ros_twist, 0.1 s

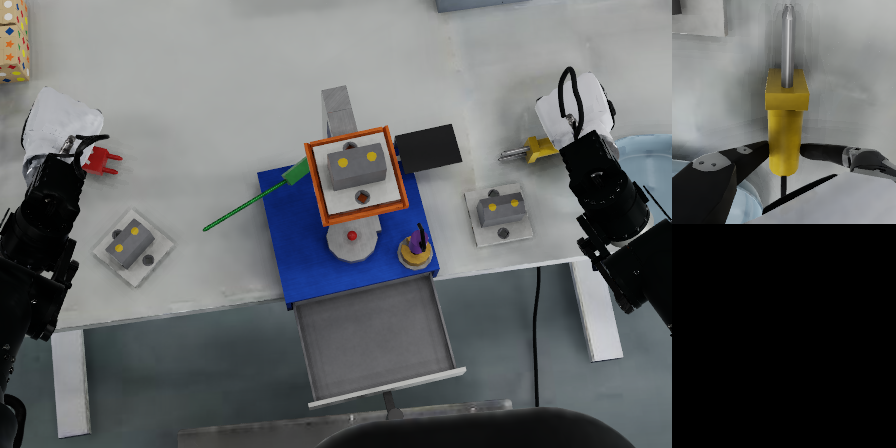R 538 -279 20, 3 -13 -99, 97 22 0, 21, tips -15 123 191, -16 172 200, -26 128 150, -48 134 144, -69 139 137. L 545 344 28, 0 1 -100, 96 -27 0, 31, tips 57 129 192, 60 183 201, 60 136 146, 80 139 136, 101 145 128. Camera 95 35 1181, 29 -1 -96, -5 -100 0

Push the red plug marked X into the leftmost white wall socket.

right_twist: {linear: {x: 0.004, y: -0.021, z: 0.006}, angular: {x: -0.01, y: -0.03, z: -0.05}}
right_gripper: {position: 0.002}
right_thumb: {thumb_x: 0.000, thumb_y: 0.000, thumb_z: 0.000}
right_index: {index_x: 0.000, index_y: 0.000, index_z: 0.000}
right_middle: {middle_x: 0.000, middle_y: 0.000, middle_z: 0.000}
right_ring: {ring_x: 0.000, ring_y: 0.000, ring_z: 0.000}
right_little: {little_x: 0.000, little_y: 0.000, little_z: 0.000}
left_twist: {linear: {x: 0.000, y: 0.000, z: 0.000}, angular: {x: 0.00, y: 0.00, z: 0.00}}
left_gripper: {position: 0.014}
left_thumb: {thumb_x: 0.000, thumb_y: 0.000, thumb_z: 0.000}
left_index: {index_x: 0.000, index_y: 0.000, index_z: 0.000}
left_middle: {middle_x: 0.000, middle_y: 0.000, middle_z: 0.000}
left_ring: {ring_x: 0.000, ring_y: 0.000, ring_z: 0.000}
left_little: {little_x: 0.000, little_y: 0.000, little_z: 0.000}
